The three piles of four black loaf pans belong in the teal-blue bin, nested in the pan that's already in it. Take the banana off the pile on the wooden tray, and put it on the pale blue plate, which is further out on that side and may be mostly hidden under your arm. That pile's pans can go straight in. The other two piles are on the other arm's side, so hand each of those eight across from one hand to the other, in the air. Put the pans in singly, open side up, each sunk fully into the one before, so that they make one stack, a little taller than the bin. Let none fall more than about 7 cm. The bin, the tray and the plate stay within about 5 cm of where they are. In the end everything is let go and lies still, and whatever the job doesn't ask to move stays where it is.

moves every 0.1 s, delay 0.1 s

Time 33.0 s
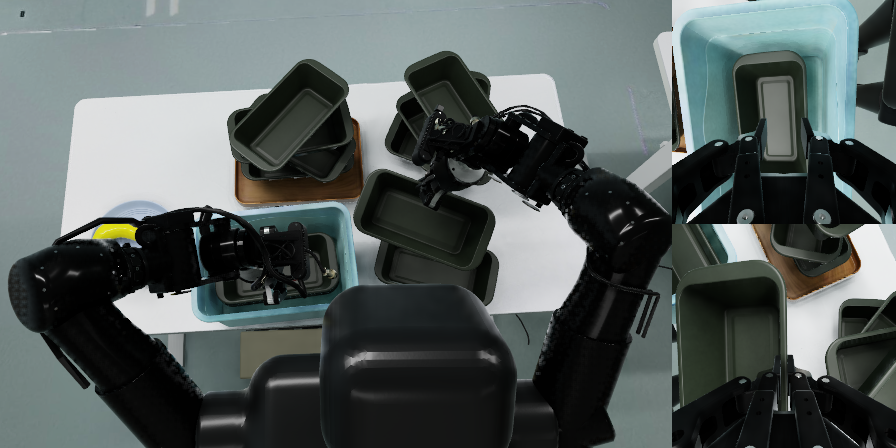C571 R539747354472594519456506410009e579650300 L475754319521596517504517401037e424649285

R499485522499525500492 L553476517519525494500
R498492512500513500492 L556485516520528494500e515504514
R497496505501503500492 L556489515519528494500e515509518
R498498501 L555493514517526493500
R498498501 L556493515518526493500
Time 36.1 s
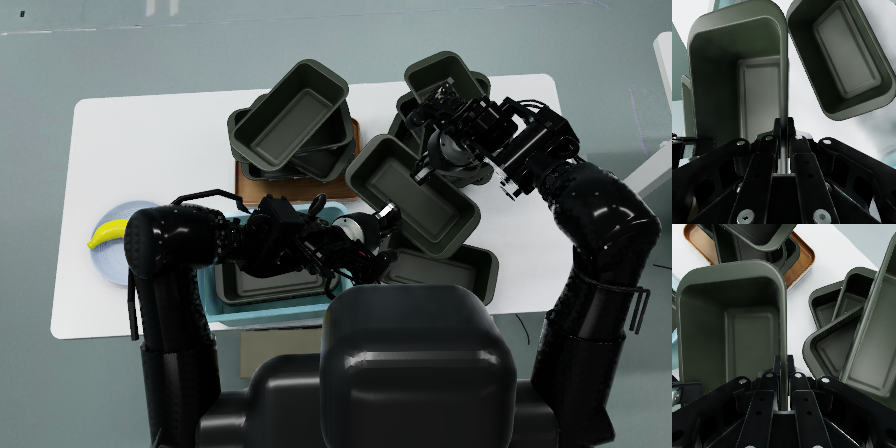C571 R538742362479594525432505427008e575650301 L527751339557572540449569449008e448660301

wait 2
R500500499500500500531
R500500499500500500531
R501500500500500500524
R501500501500500500506
R499488496
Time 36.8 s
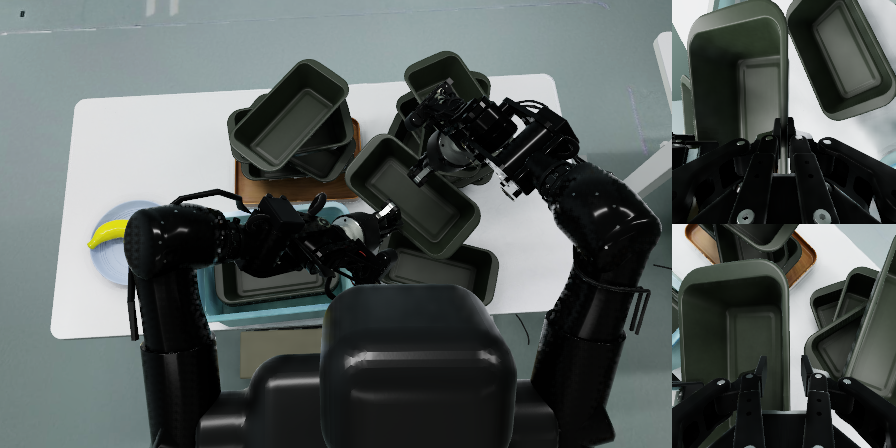C571 R538742361479594525433504426037e575649300 L527751339557572540448569449008e448660301

R497477491
R495469489 L493496485495496501492
R495469489 L487492470489491503492
R504494484501498500500 L475488459485487504492
R514518480502495500500 L464485457484484505492
